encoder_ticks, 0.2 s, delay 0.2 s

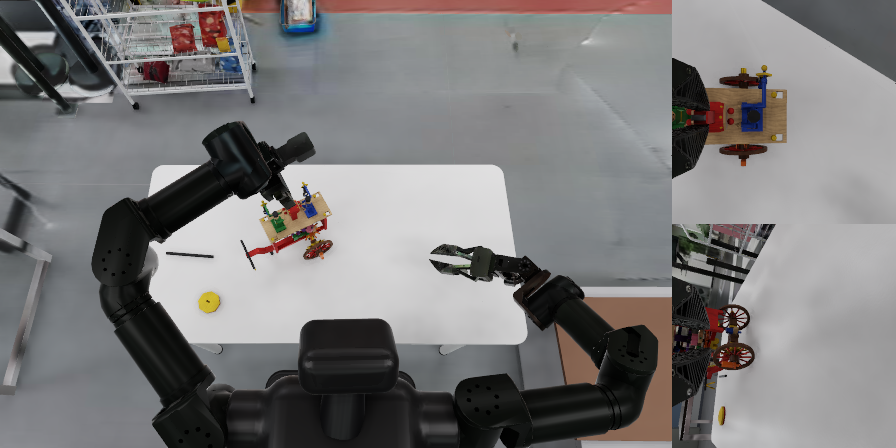R joints -65 -81 100 -94 132 26 -39, 412 -253 152, 29 82 -49, -96 25 -15, 17. L joints -119 35 -103 -91 78 75 -32, 510 137 318, 12 -21 -97, -88 -47 -1, 12. Camera 29 1 1346, 37 1 -93, 1 -100 -1
1306,1122,3186,977,3550,2338,1609,17,692,2446,880,1014,2934,2902,1681,12

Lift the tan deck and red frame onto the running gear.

1306,1122,3186,977,3550,2338,1609,17,682,2449,836,1011,2965,2857,1707,0
